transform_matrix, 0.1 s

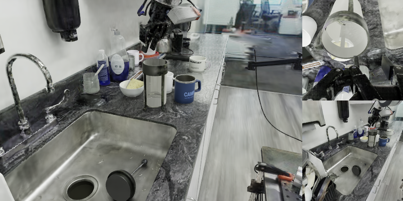R 633 -207 417, 36 -12 -93, 31 95 0, 42. Camera 339 523 601, 33 -83 -45, -93 -37 0
matrix: -0.880 0.310 0.360 0.633 0.285 0.951 -0.121 -0.207 -0.379 -0.004 -0.925 0.417; gripper: 0.042

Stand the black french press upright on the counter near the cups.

matrix: -0.886 0.318 0.337 0.591 0.298 0.948 -0.110 -0.191 -0.355 0.003 -0.935 0.447
